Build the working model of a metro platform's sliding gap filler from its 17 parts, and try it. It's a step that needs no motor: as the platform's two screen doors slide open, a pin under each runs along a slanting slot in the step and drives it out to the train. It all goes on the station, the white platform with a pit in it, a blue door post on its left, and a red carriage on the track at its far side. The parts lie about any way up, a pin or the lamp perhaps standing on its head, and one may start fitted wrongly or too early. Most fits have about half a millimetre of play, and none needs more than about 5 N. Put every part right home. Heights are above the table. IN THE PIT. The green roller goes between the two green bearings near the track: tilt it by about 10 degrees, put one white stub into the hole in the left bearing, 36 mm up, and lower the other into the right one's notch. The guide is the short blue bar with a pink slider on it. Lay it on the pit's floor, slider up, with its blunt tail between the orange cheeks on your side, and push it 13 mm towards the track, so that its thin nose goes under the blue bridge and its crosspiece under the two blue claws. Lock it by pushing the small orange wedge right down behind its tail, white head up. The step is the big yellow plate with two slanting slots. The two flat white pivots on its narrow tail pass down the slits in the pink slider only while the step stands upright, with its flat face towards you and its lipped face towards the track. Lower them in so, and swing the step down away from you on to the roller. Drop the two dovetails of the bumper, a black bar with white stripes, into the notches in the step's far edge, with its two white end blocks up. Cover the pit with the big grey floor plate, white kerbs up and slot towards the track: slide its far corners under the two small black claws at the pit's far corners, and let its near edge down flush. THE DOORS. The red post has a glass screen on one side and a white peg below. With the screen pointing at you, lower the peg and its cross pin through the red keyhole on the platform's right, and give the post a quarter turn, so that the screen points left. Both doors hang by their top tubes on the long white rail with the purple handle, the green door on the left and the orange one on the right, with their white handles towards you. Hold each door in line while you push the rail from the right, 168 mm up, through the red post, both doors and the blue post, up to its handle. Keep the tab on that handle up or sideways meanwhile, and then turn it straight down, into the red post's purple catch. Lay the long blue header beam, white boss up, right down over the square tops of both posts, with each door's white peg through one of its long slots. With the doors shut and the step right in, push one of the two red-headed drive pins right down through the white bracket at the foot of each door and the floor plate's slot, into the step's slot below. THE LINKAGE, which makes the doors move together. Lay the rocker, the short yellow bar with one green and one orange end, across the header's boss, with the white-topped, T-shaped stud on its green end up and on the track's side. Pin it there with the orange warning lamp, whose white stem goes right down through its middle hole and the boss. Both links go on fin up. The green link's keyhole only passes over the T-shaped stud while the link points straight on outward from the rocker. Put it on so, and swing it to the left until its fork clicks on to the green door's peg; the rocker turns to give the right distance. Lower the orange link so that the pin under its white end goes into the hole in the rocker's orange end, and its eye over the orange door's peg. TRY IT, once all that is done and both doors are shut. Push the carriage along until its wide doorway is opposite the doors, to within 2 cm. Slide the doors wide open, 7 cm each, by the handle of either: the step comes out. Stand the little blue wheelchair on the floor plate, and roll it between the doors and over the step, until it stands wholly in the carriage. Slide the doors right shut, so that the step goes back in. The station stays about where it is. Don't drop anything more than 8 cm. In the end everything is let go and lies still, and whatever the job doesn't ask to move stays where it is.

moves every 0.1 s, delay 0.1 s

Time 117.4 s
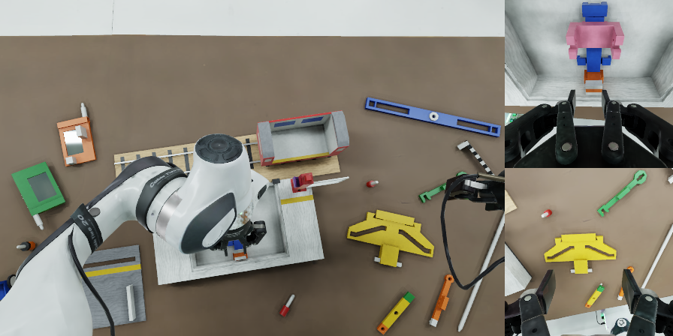C581 R602661263500600495598499481070e633584151 L495699237505587451599502514038e420596185

R489525488487445512500 L428457511511501499500
R489524488487444514500 L416461505513501500500
R489523489488445515500 L410463500515501501500
R490521489488445516500 L409463498516501501500
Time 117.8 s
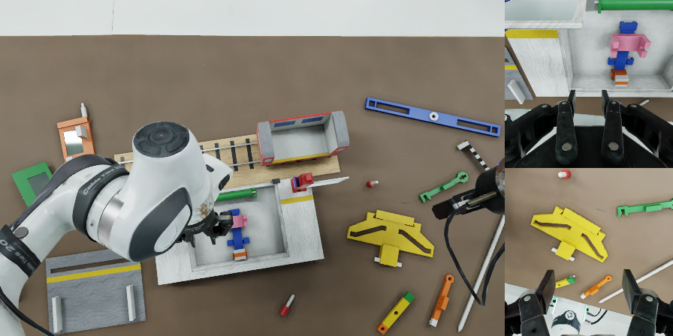C581 R600670260496598482592510537070e634586157 L477686242505591460599501515038e415588171

R489520488489446519500 L410463498516501501500
R488519488489446521500 L412464499517501500500
R487519487489446525500 L414465501517502500500
R487521487489446528500 L416466503517502500500
